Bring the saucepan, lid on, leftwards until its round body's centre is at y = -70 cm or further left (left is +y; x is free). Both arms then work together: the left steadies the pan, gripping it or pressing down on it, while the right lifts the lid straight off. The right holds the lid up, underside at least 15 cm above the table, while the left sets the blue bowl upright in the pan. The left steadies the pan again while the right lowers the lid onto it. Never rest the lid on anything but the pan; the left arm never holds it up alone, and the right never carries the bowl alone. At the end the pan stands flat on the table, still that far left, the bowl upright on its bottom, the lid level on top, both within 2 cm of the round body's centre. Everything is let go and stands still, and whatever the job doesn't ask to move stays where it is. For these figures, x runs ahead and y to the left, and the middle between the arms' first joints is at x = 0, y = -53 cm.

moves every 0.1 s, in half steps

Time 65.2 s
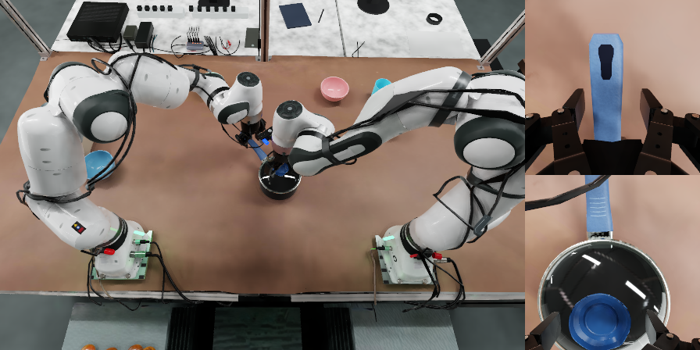C564 R518732366500600500578500563089e608598327 L489742402500600500578500563049e407610344

L498494498500500500460
L498496498500500500460
L498496498500500500468
L498498500500500500473
L498498500500500500473
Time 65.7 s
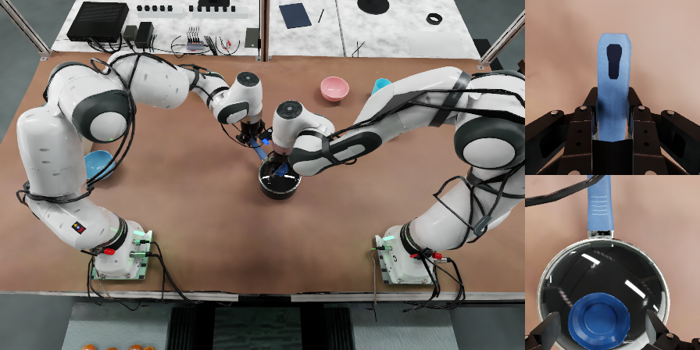C564 R518732366500600500578500563089e608598327 L489741402500600500578500563028e407610344

L500498500500500500473
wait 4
R500498500500498500460
R500498500500498500460
R500498500500498500460
R500500500500498500460
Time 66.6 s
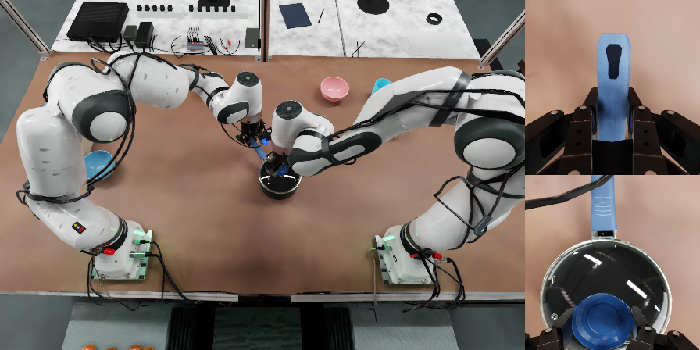C564 R518732365500600500578500563063e608598326 L489741402500600500577500563028e407610344

R506502504500500500460
R504502504500500502460
R504502504500500502460
R504502504
R504502502
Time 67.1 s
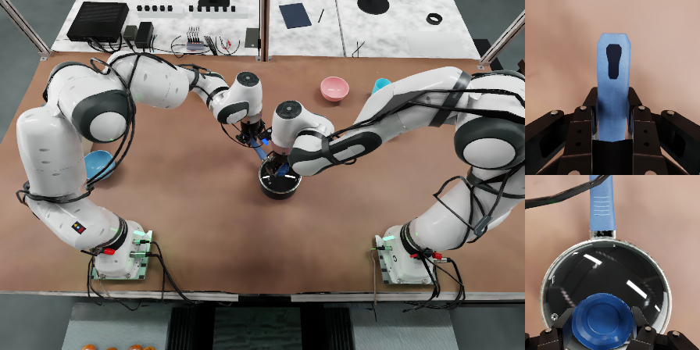C564 R518732366500600500578500563063e608598326 L489741402500600500577500563028e407610344

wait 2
R502476502
R504452502
R504422502
R504394500
R502384498
R504374484
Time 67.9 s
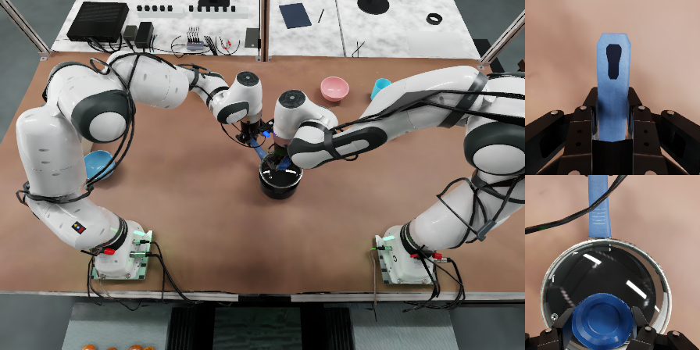C564 R519723368499600500577501563063e611595321 L489741403500600500577500563028e407610344

R506374472
R510376464
R526398446
R542420428
R543444426
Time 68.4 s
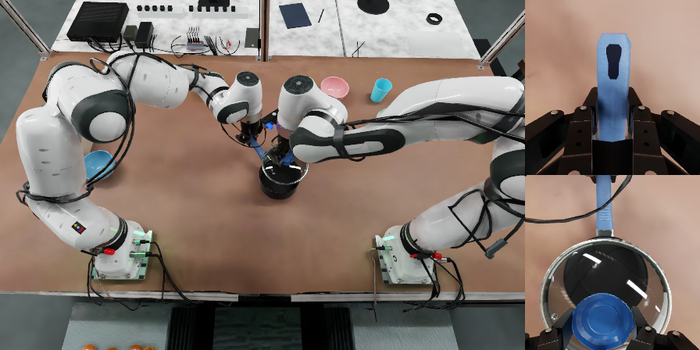C564 R522707363500600499577501563063e616592308 L489741403500600500577500563028e407610344

R555464418
R561472412
R555476418
R559474414 L500502498500500500530
R561472412 L500502498500500500531
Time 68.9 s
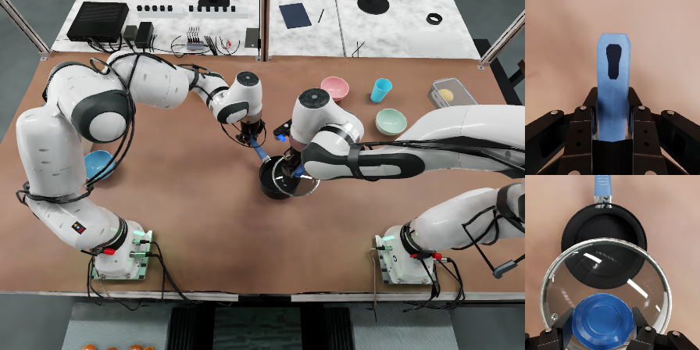C564 R531707352501600499577500563063e623590293 L489741402500600500577500563031e407610344

R555472418 L500502498500500500530
R557470416 L500502498500500500524
R559470414 L500502498500500500512
R551470420
R555470418 L500484500
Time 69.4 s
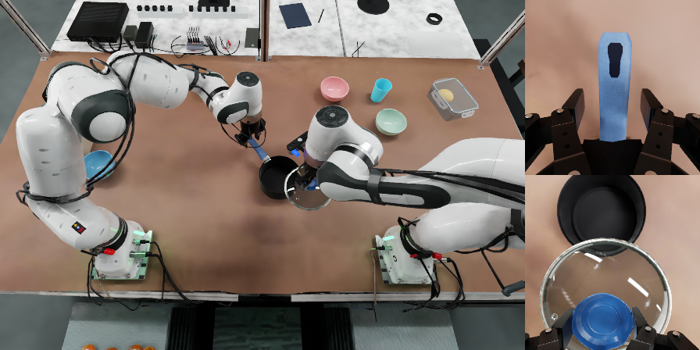C564 R542707339502600500578498563063e632592278 L489741402500600500577500563058e407610344

R555470414 L500468500
R551472420500500506490 L500460500
R542472430500500506490 L500446500
R532472440500500508490 L502442500
R522474450500500508490 L502446500
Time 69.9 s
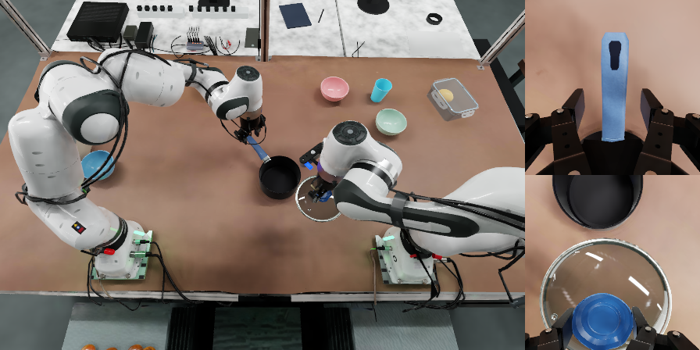C564 R550706330504600501577497563063e641596267 L488735402499600501578500563058e405607342

R516474454498500508490 L504452498
R510476458498500508490 L504462498
R504476464496502508490 L506470498496498496500
R500476468496502508490 L506476498494498496500
R496476472496502508490 L506478498494498496500
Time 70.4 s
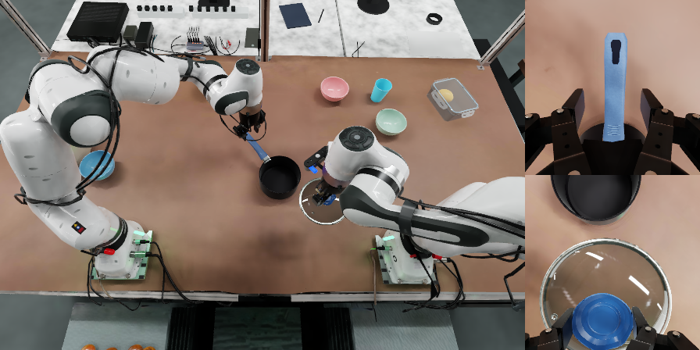C564 R553706328503600502577496563063e645599264 L488727402498600503578500563058e403604338

R494476472496502508490 L506478500494500496500
R494476472496502508490 L508478500494500496500
R494476472496500508490 L508480502494500496500
R496476476498500508490 L510484502494500496500
R498482484 L510490504494500496500
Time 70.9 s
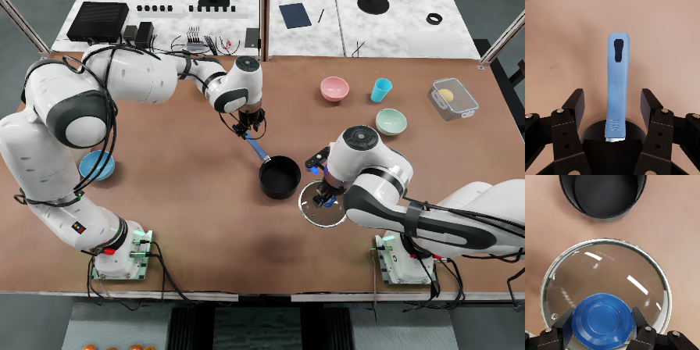C564 R552704325500600500578500563063e648600263 L487724402498600502577500563058e402603337

R500490492 L512492504494500496500
L512494504494500496500
R502504504 L512494504496500494500
R500506504 L510496506
R498504504 L508500506
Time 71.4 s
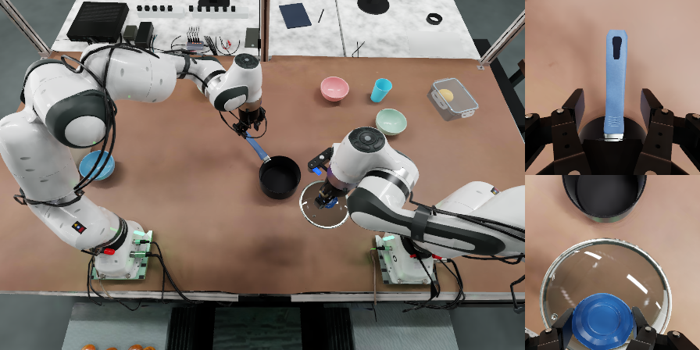C564 R553703324499600501578500563063e650601261 L488723402499600501577500564058e402603337

R496504504 L506502504
R494502502 L506504502
R494502502 L504506500
R494502502 L504506500
R494502502 L504506502
R494502502 L502506502
R494502502 L502506502
R494502502 L504506502
R494502502 L504504502
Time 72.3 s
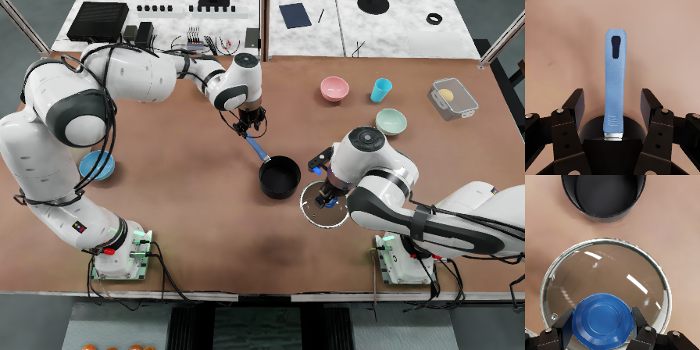C564 R553703324499600500578500563063e650601261 L488723402500600500577500563058e402603338

R494502500 L504502504
R494500500 L504500504
R494500500
hold
hold
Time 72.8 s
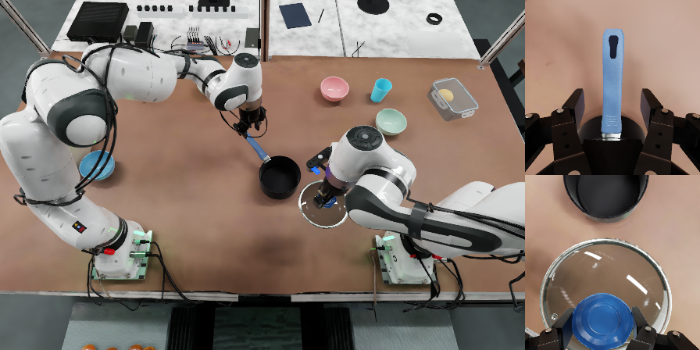C564 R552703324499600500578501563063e649600262 L489724402500600500577500563058e402603338

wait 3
L496500500e500500500
L492500504500504502500e498500502
L482502512500506502500e496500502
L470502520500510502500e492498504
L456502528500514504500e488496504
L442502534500518504500e482494504
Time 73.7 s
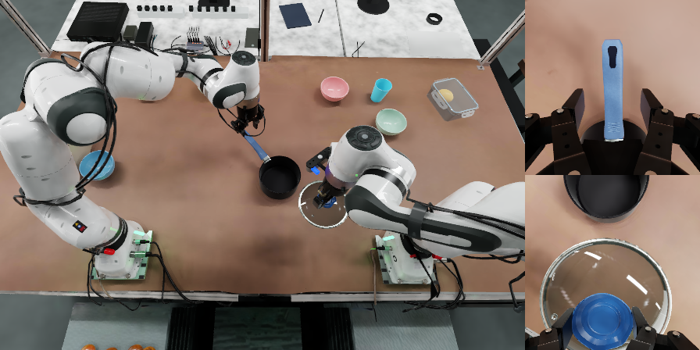C564 R552703324499600500577501563063e649600262 L486724405500600500580500559058e401604339

L428504538500520506500e480492502
L414504541500524508500e476490500
L402506539500526508500e472486496
L390504539500530510500e468484494
L378502537500532510500e464480490
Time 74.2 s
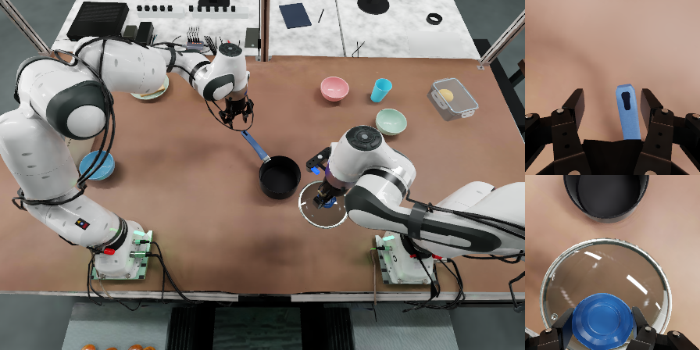C564 R552703324499600500578501563063e649600262 L473726415499600500589501546058e398604342

L368498537500536512500e460478486
L358494535500538512500e456474480
L348490531500540512500e454470476
L338488527500542514500e450468470
L332488521500544514500e450466468
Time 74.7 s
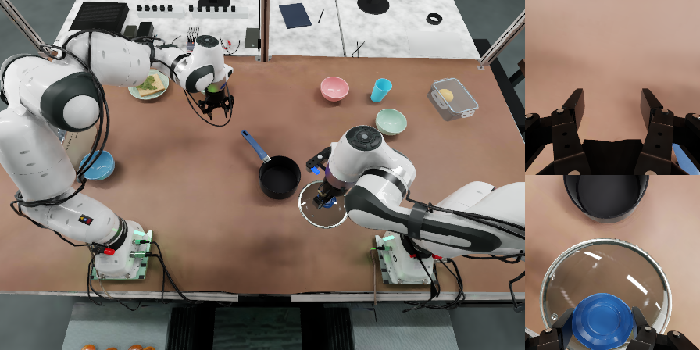C564 R552703324499600500578501563063e649600262 L451728426495600498597505523058e392603344

L326488517500546514500e450466464
L322488511498548514500e450466462
L320488505498550514500e450468460
L318488497496550514500e452468458
L318488491496550512500e452468456
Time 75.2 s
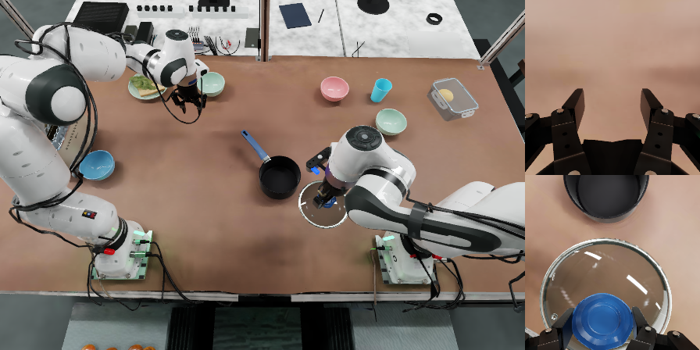C564 R552703324499600500578501563063e649600262 L425728431491600496600509496058e384600343

L318488483494550512500e454468454
L320488475494552510500e456470452
L322490467492552510500e460470450
L326490461492552510500e462470448
L330490453492552508500e466472446
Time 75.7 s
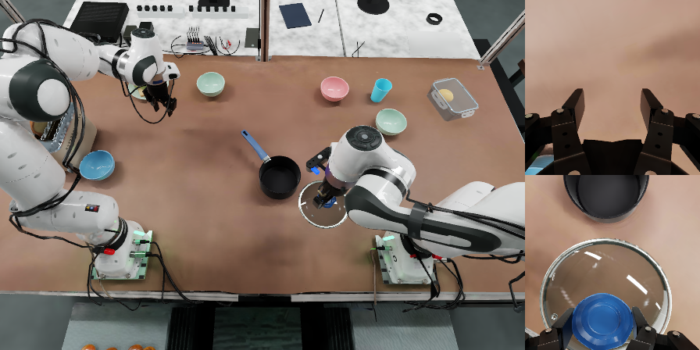C564 R552703324499600500578501563063e649600262 L391730431487599492592508462058e376597340

L336490447490552506500e468472444
L340490439490550506500e470474442
L346490433490550506500e472474442
L354490429490550504500e476474440
L361488423488548504500e478476440
